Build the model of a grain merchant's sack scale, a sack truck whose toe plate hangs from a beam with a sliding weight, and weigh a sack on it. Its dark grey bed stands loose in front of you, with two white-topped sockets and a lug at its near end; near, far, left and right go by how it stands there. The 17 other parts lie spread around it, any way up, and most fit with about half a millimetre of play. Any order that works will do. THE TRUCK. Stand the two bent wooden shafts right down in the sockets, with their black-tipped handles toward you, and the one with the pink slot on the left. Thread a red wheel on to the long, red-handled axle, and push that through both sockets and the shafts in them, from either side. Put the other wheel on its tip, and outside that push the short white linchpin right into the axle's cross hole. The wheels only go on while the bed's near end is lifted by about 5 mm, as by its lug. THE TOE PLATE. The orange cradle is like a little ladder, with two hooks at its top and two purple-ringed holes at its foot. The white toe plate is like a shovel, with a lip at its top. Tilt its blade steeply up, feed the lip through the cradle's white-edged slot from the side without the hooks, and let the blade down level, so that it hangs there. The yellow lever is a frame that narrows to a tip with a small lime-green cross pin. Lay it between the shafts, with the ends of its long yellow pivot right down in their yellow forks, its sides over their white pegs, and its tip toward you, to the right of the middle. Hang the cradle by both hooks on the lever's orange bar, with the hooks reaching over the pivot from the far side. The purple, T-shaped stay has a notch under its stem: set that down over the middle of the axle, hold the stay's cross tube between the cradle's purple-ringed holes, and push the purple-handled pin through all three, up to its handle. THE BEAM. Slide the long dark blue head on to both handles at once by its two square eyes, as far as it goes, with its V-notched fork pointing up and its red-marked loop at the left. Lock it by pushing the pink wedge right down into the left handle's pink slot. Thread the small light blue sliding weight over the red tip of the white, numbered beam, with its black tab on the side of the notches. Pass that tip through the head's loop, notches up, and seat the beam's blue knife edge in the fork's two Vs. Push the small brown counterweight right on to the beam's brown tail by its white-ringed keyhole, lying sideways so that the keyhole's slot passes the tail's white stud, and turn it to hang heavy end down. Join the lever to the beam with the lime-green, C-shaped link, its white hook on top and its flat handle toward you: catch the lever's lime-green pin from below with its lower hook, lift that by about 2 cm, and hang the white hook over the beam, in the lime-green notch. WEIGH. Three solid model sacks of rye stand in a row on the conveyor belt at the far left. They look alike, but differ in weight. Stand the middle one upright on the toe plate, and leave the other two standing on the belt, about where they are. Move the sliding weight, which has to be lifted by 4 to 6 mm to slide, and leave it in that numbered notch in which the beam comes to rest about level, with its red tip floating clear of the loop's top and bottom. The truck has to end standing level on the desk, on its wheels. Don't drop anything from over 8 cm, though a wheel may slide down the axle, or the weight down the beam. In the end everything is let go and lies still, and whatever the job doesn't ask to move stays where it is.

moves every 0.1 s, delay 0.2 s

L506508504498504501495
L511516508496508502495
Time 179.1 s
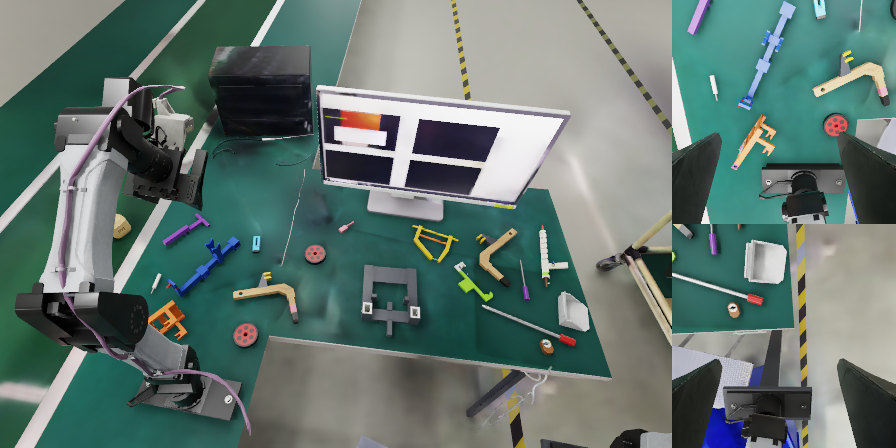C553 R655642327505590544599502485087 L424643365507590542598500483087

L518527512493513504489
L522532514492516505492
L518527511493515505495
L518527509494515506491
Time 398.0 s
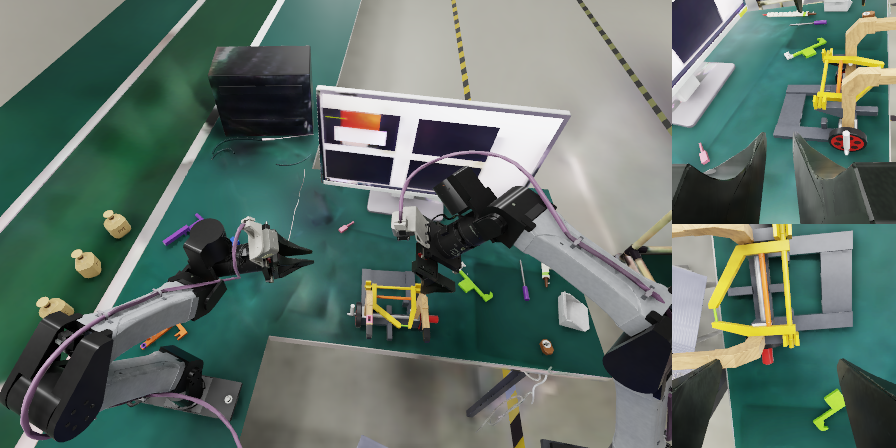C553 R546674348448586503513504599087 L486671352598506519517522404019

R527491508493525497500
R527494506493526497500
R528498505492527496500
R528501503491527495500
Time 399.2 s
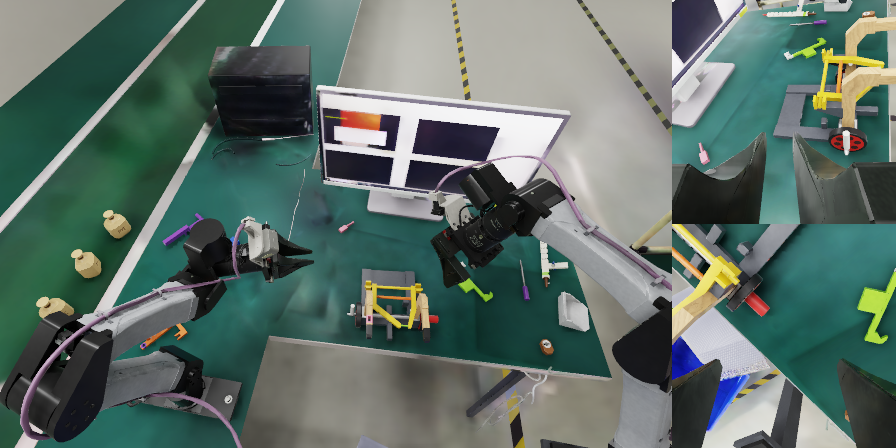C553 R570682351470595508578520560087 L486671352598506519517522404019

R527503500495529494500
R527502501495529494500
R528502501496529494500
R528502502497529494500
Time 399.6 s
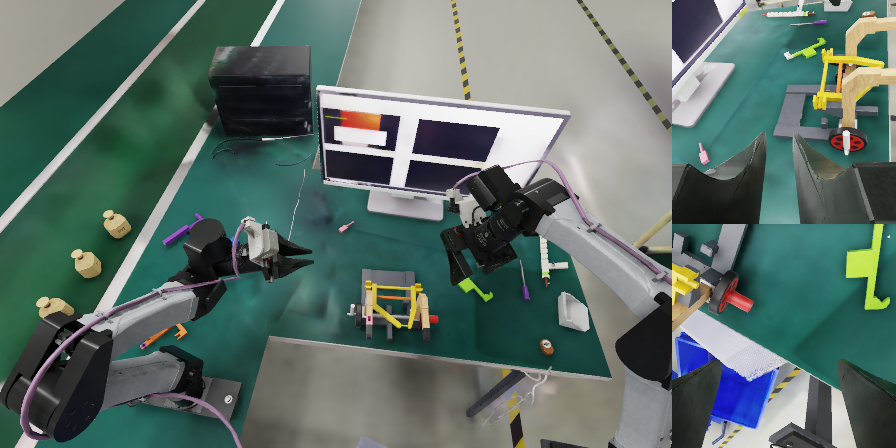C553 R577685351478597508592518535087 L486671352598506519517522404019

R528503501497529494500
R528502500497530494500
R528502500498530494500
R528501500499530494500
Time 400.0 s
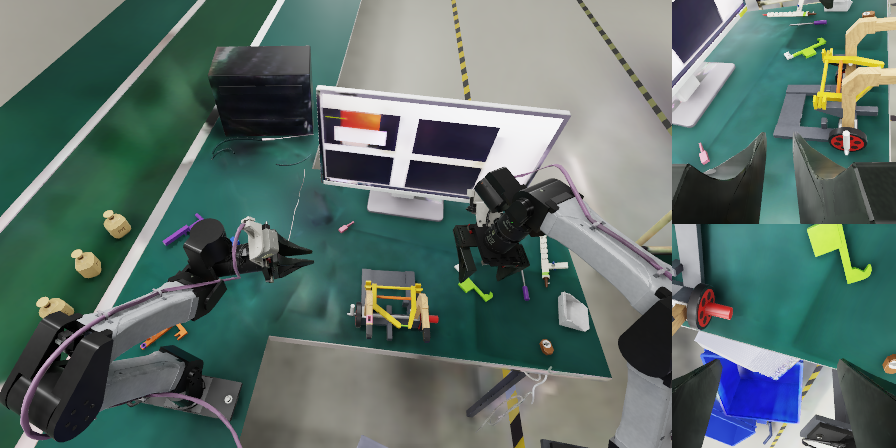C553 R584688351486599507599513509087 L486671352598506519517522404019

R528501501499530493500
R529500500500530493500
R529501501500530493500
R530502500500529492500
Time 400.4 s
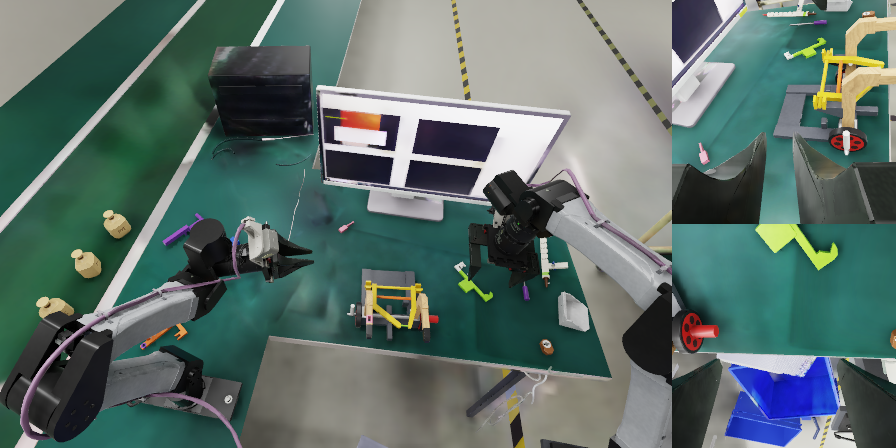C553 R591690350495600506598506481087 L486671352598506519517522404019

R530502500501529492500
R530503500502529491500
R530502500502529491500
R531500500503530491500
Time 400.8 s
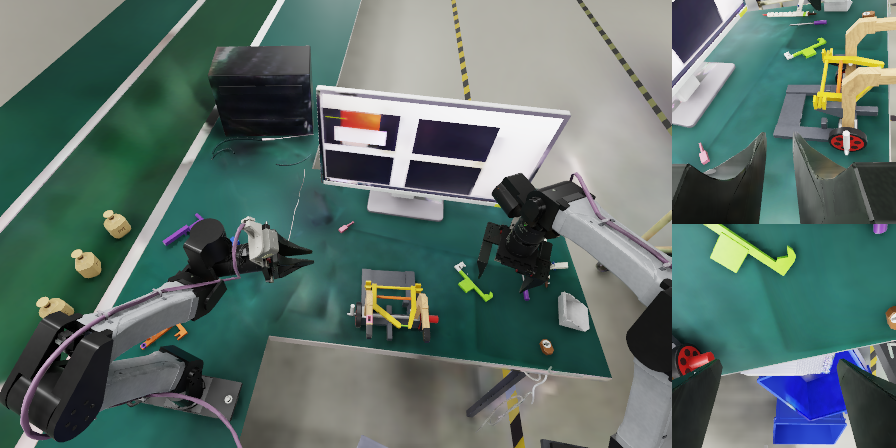C553 R598693350504600504589499455087 L486671352598506519517522404019

R532501500503530491500
R533501499504530491500
R532501499504529490500
R533500498505529490500
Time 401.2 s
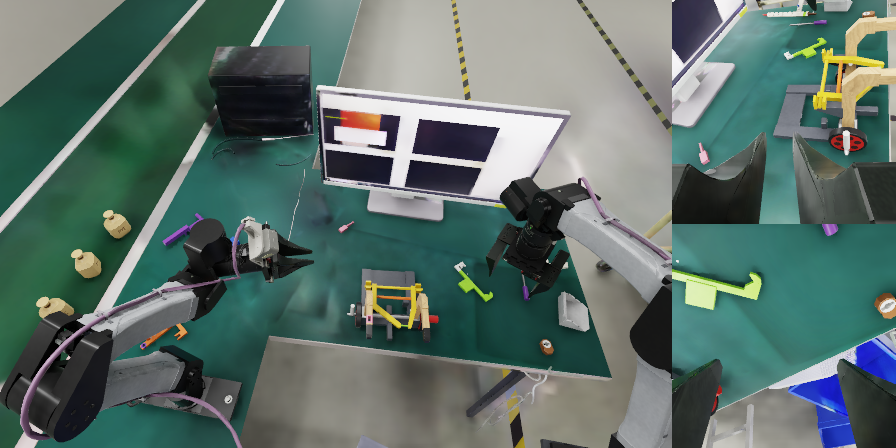C553 R605695350512599502573492432087 L486671352598506519517522404019

R533500499505529489500
R534500498505529489500
R534500498506528488500
R535501497506528488500
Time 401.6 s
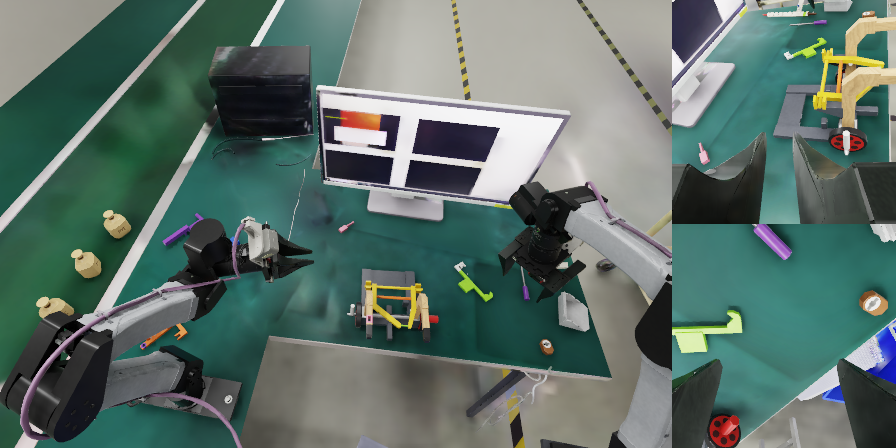C553 R612697349521598498552487415087 L486671352598506519517522404019

R536500496507528487500
R537499496507528487500
R537498496508527487500
R537497496509527486500
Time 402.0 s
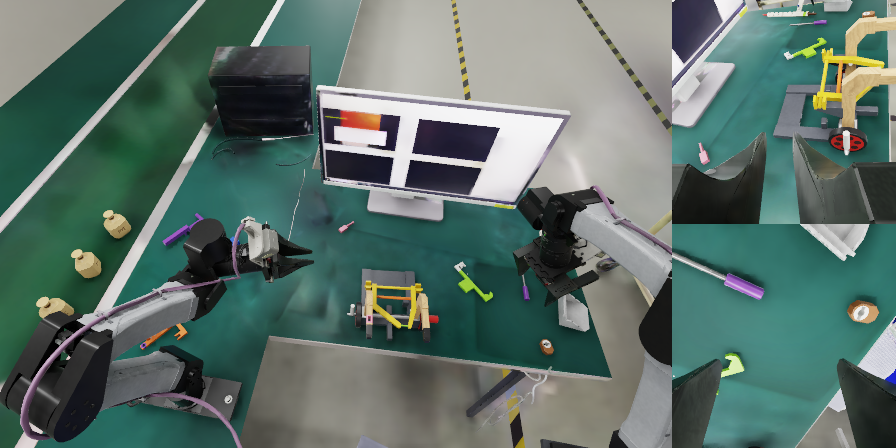C553 R620699347530595494526485405087 L486671352598506519517522404019

R538497495509527486500
R538497494509526485500
R539497494510526485500
R539501493509523486500
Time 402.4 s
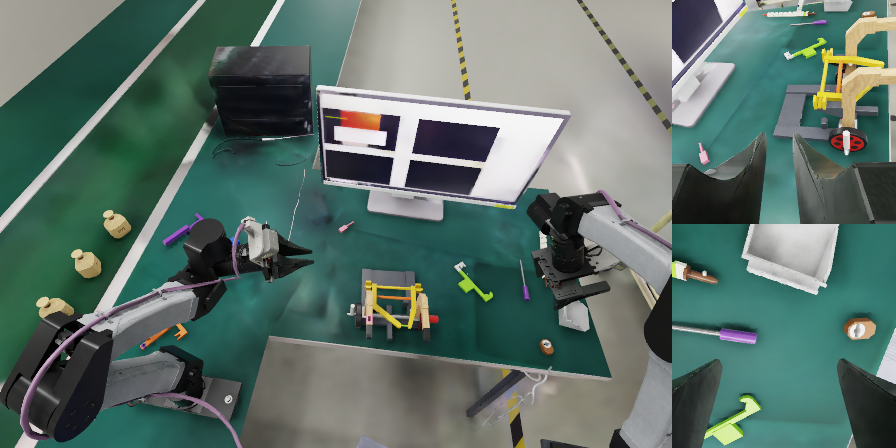C553 R629701346539592489500489401087 L486671352598506519517522404019

R538504493509520487500
R534505494508516489500
R526502496507511491500
R521501496505507493500
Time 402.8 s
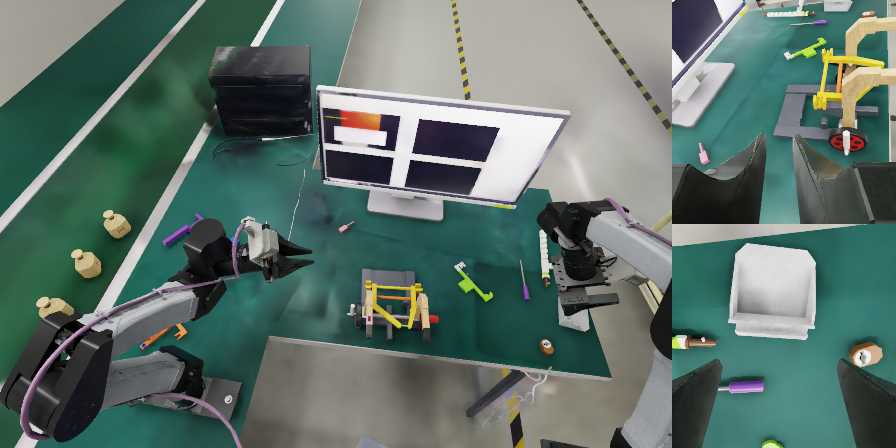C553 R638704344546587484478494403087 L486671352598506519517522404019

R518502496504504495500
R517502496503502496500
R515501495503502496500
R514500495502501496500
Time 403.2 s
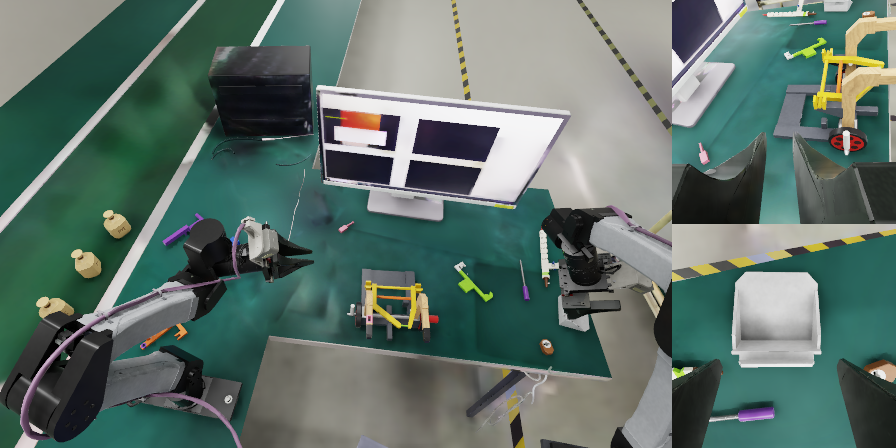C553 R641707343548586484473497404087 L486671352598506519517522404019

R513500495502500497500
R514501495502500497500
R513500495501500497500
R511497495501500497500
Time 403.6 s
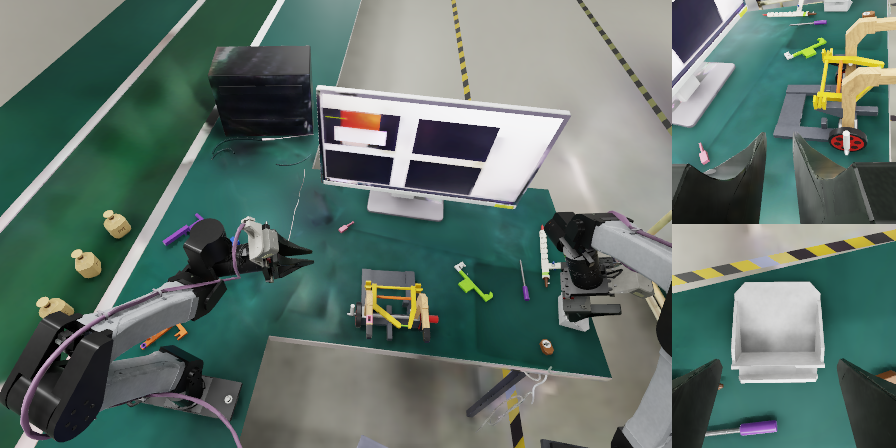C553 R643710343548586484471499404087 L486671352598506519517522404019

R509495496501499497500
R508495496501499497500
R508494497501499497500
R508494497501499497500
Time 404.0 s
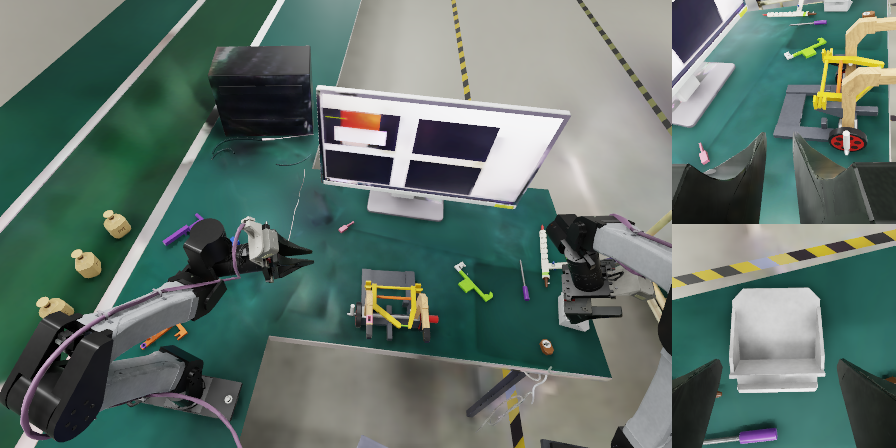C553 R644710342548586484471498404087 L486671352598506519517522404019

R507495498
R505497498
R502499499
hold
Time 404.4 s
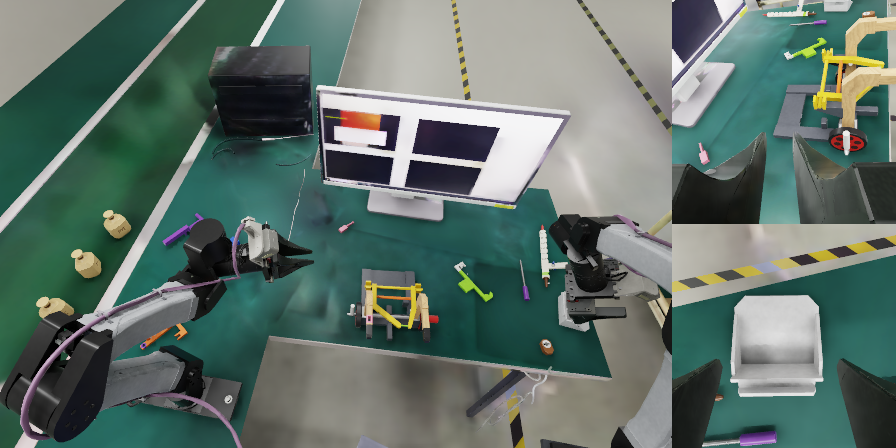C553 R646709341550585485472500404087 L486671352598506519517522404019

hold
hold
R498506501
R496512502
R495516502
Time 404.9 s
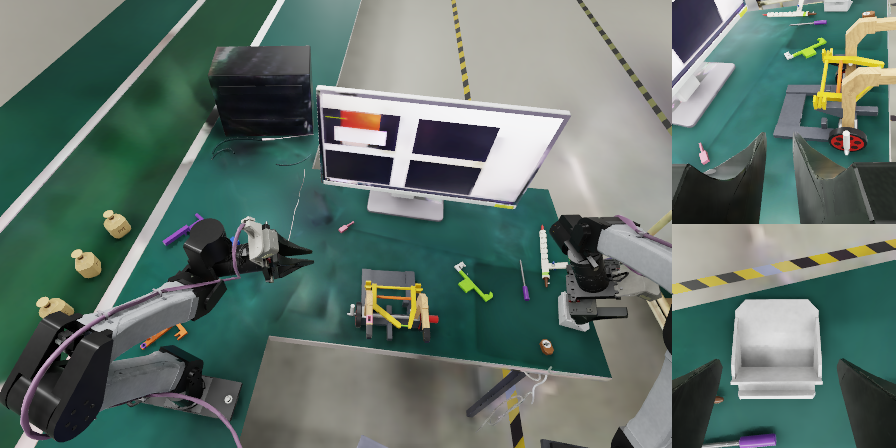C553 R646709342551585486472500404087 L486671352598506519517522404019

R495518501499500501500
R496517499
R496516497497500501500
R495516497497500500500
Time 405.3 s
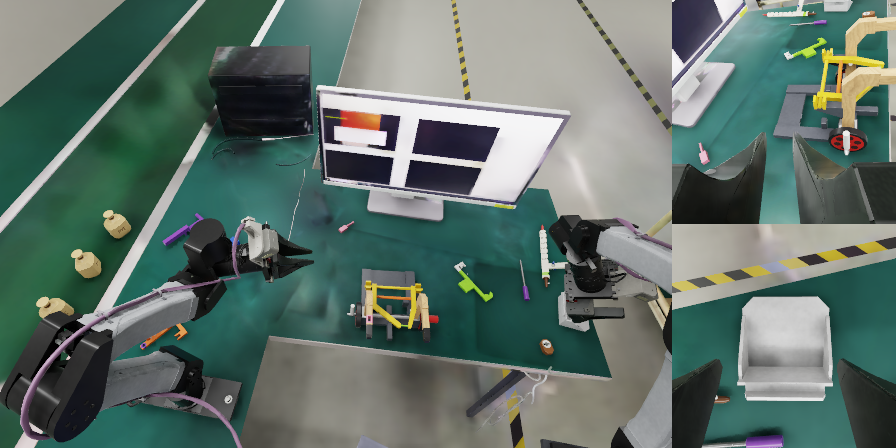C553 R646711343551586488472504404087 L486671352598506519517522404019

R495517497497500500500
R495517497496500501500
R495518497496500501500
R494519497496500500500
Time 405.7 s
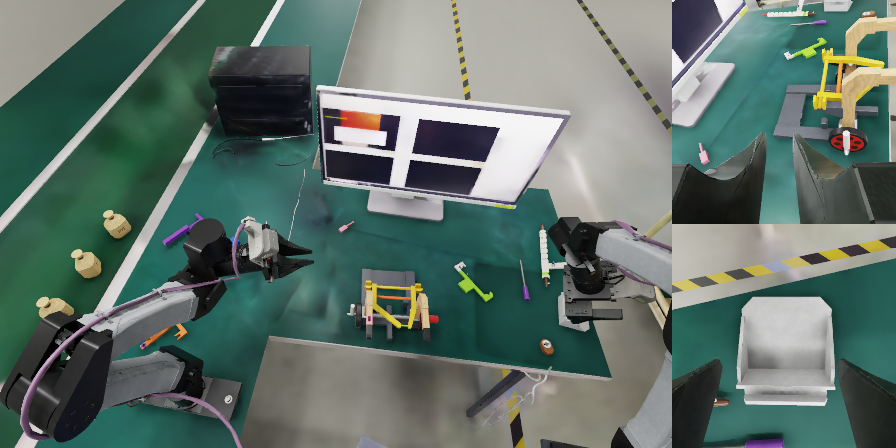C553 R646712343551586489472504404087 L486671352598506519517522404019

R494519496496500500500
R494519496496500500500
R494517497496500501500
R494515497496500500500
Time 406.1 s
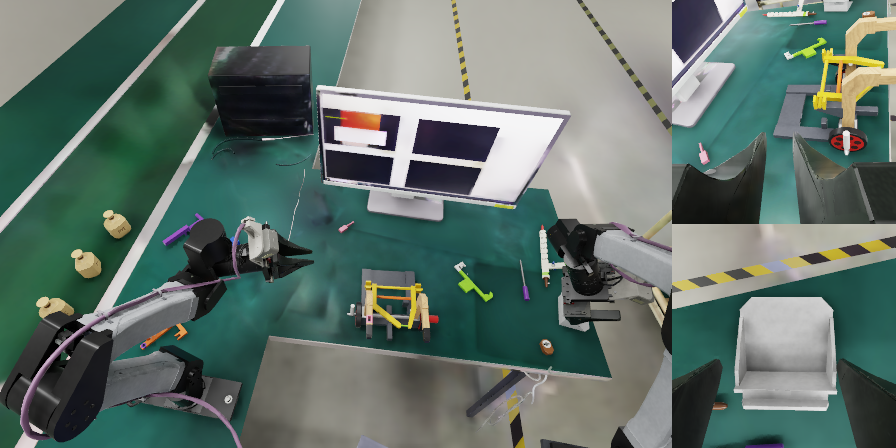C553 R646714343551586489472504404087 L486671352598506519517522404019

R494514497496500500500
R494513497496500501500
R495513497496500501500
R495513497496500501500
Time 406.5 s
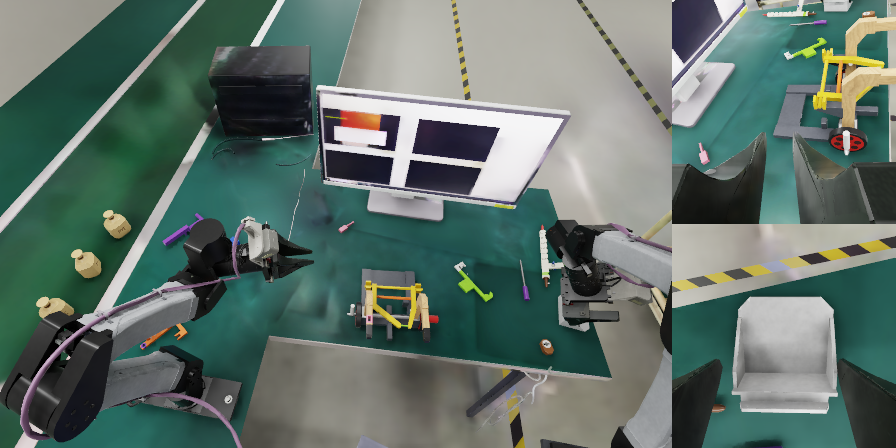C553 R646715343551586489472504404087 L486671352598506519517522404019

R495510498
R495505500
R497502501
R498501502
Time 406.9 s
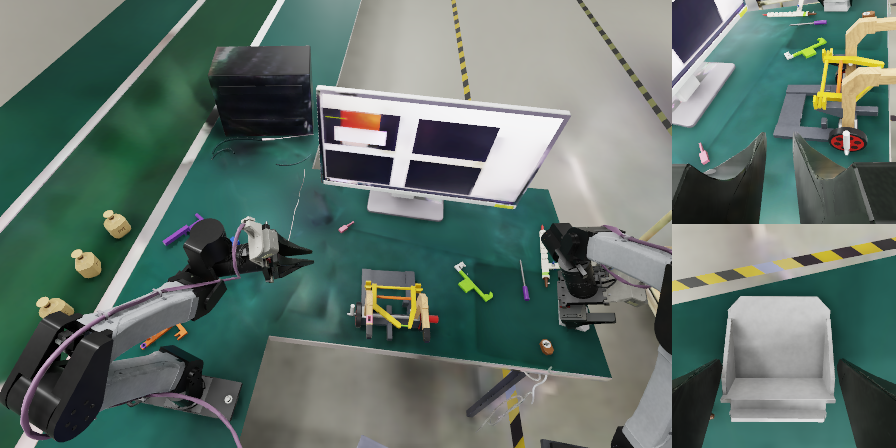C553 R645718342550585486473500404087 L486671352598506519517522404019

hold
hold
R500499502
R500499502
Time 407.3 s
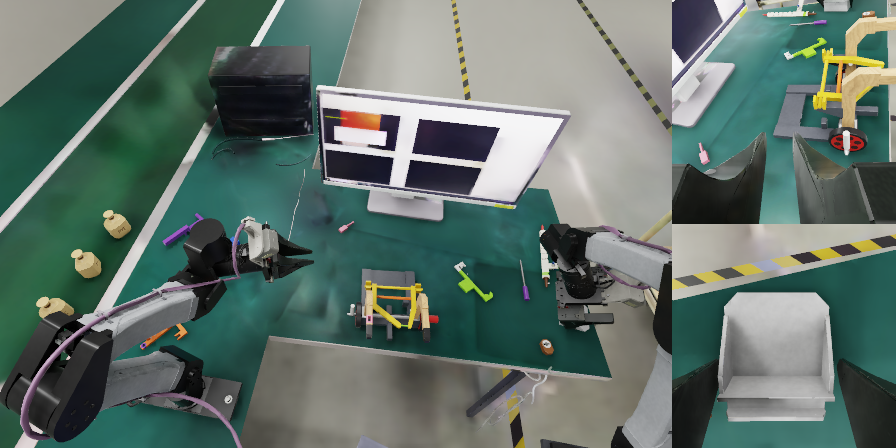C553 R644718342550586485472500404087 L486671352598506519517522404019

R500499502
R500499502
R500499502
hold
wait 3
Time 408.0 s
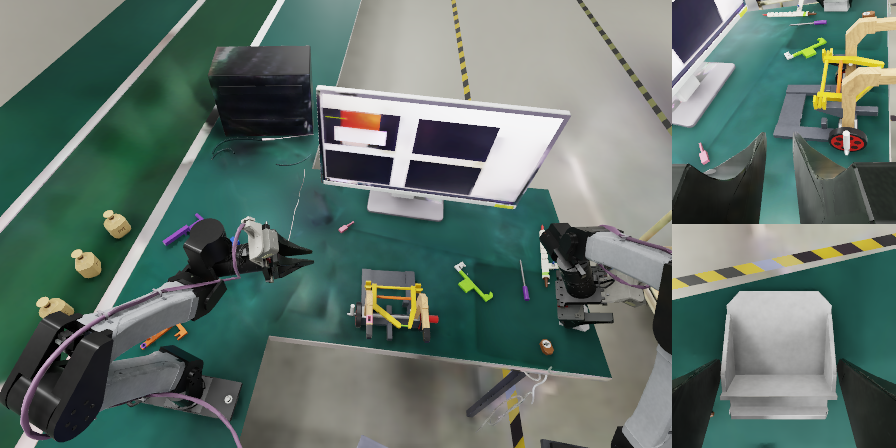C553 R644718343550586486472500404087 L486671352598506519517522404019

R500500500500500499460
R500500500500500499460
R500499500500500500460
R501499500501500500460
R501499500501500500460
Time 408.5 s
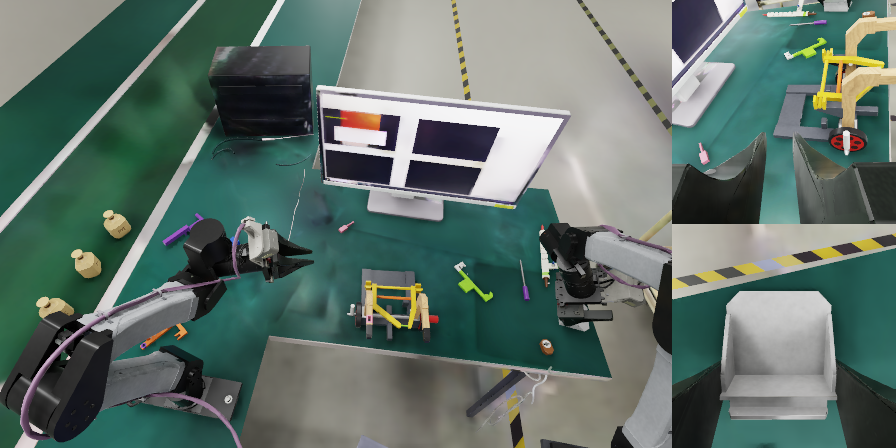C553 R644718343550586486472500404076 L486671352598506519517522404019

R501499499
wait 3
R500488499
R500478499
R492468506500494502490
R483460516501489505490
R473463522501482508490
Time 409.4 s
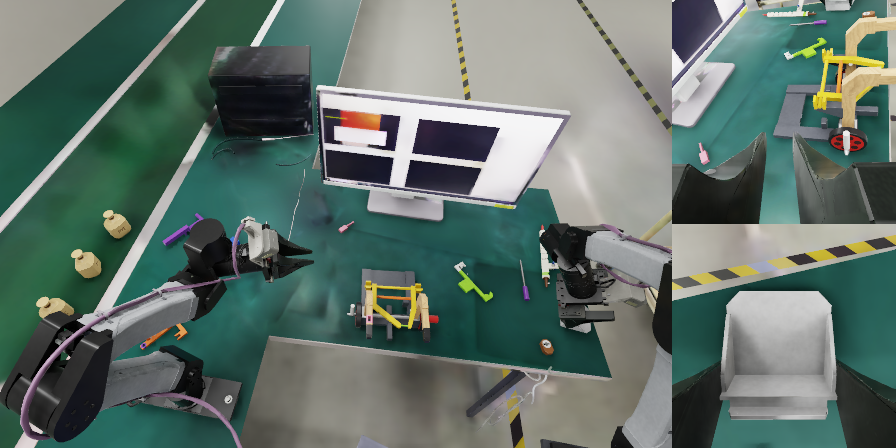C553 R644716341550585483472497404076 L486671352598506519517522404019

R467471521500478510490
R466478517498475511490
R465480514496474511490
R466482515496473510490
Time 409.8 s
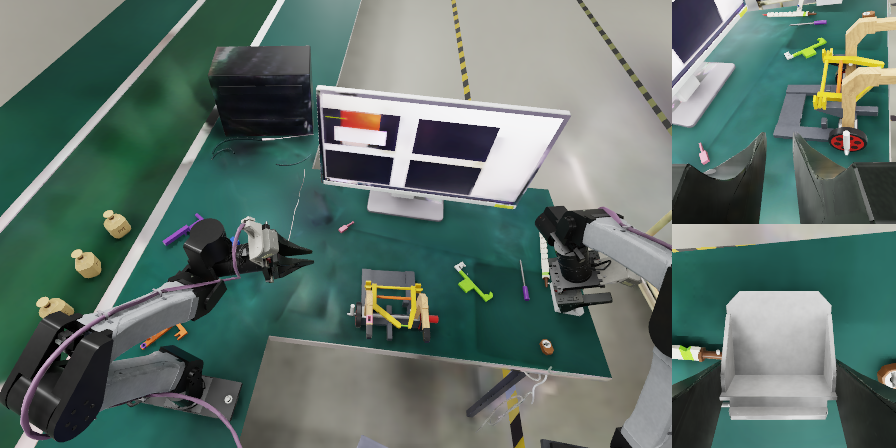C553 R636708349545589493490497401076 L486671352598506519517522404019

R465485515496472510490
R466491514495471509490
R466496514494471508490
R466500515494471507490
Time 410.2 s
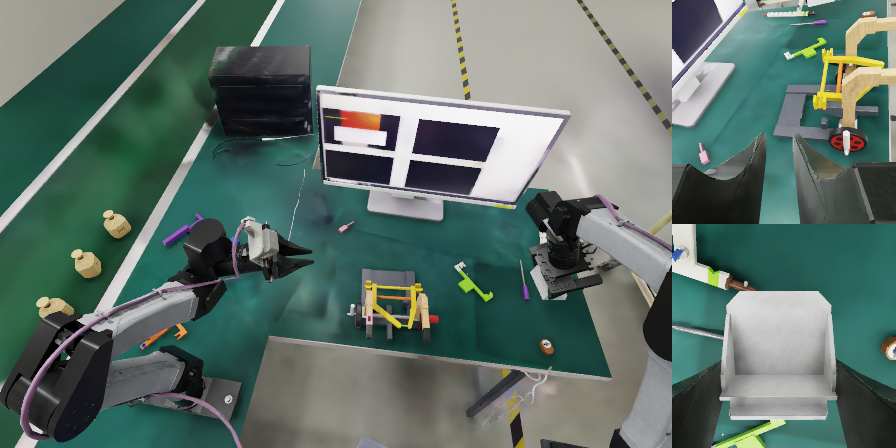C553 R626703355537593503516497401076 L486671352598506519517522404019

R466501516495471507490
R466501517496470507490
R467500517497470507490
R467502517498470506490
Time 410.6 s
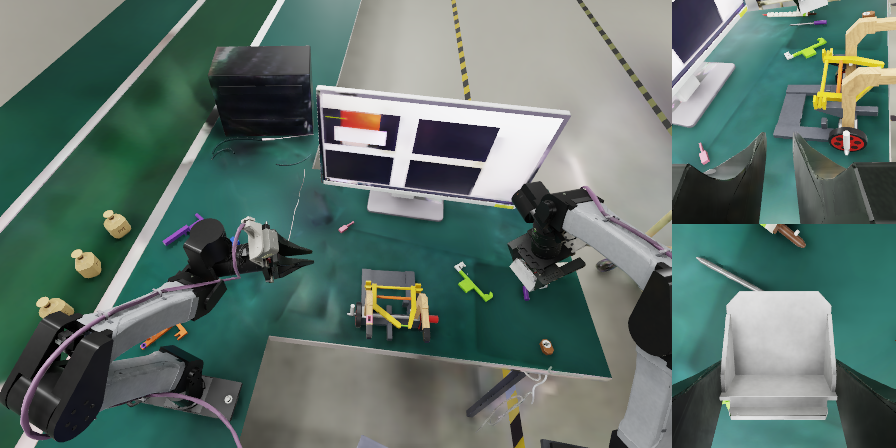C553 R617703361529595509542496409076 L486671352598506519517522404019

R467503517498470506490
R467504516498470505490
R467504516498470505490
R467504516499470504490
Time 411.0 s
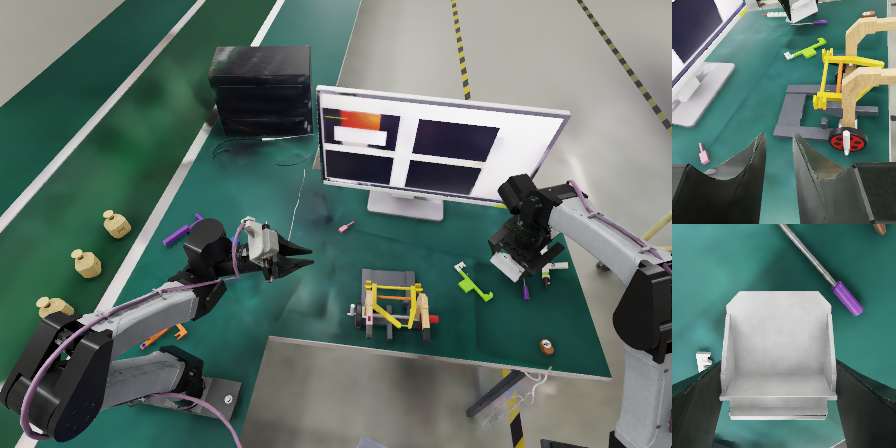C553 R608703368520597517565500424076 L486671352598506519517522404019

R466503516500469504490
R466503515501469504490
R466503515501469504490
R467504514502470503490
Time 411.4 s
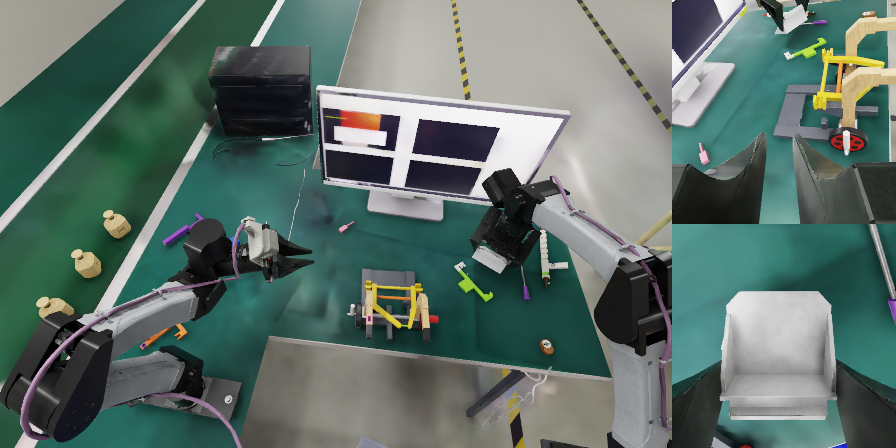C553 R598705375511597522583503445076 L486671352598506519517522404019

R467504514503470503490
R467504512503469502490
R466503512503469502490
R466503511504469502490
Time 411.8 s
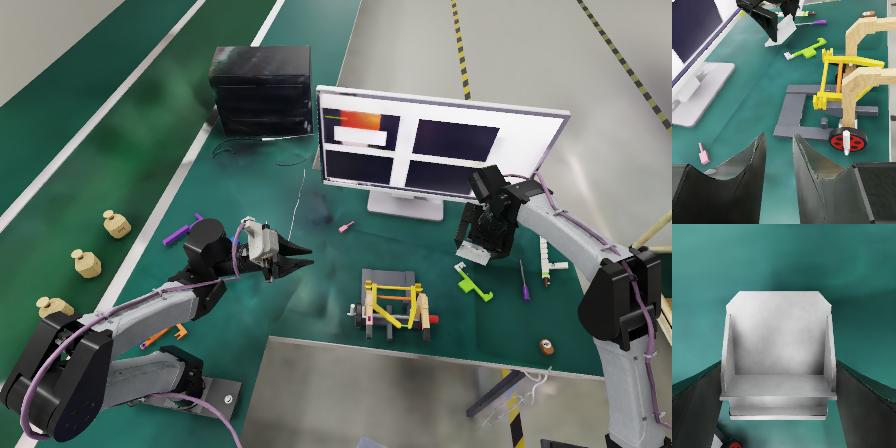C553 R589706380502596528595507470076 L486671352598506519517522404019

R466504511504469502490
R466503510505470502490
R466503511506470502490
R466503509506470501490
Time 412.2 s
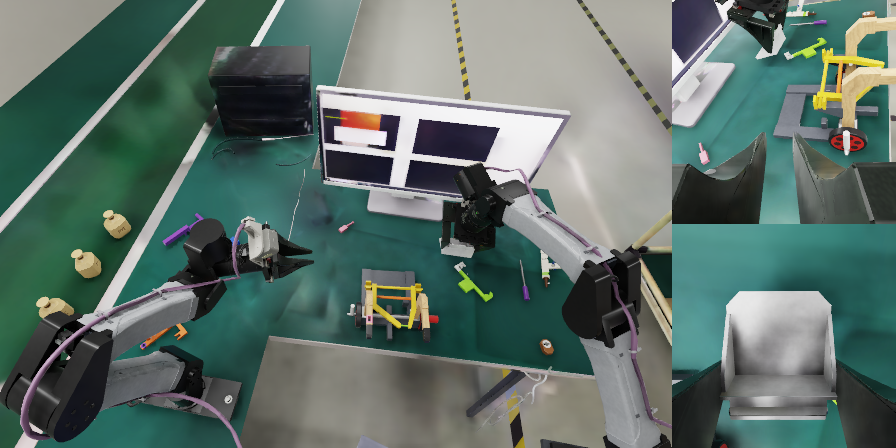C553 R580707386492594532600509497076 L486671352598506519517522404019

R465502509506469501490
R465503508507469501490
R465503508508470501490
R465502506509470501490
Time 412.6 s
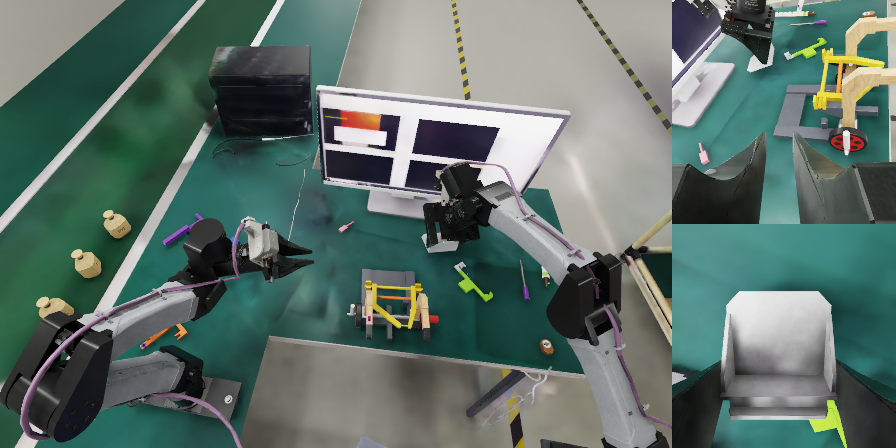C553 R570708390483592535597508524076 L486671352598506519517522404019

R464501506509470501490
R474500503506477501490
R476502503506479501490
R478502504506481501490
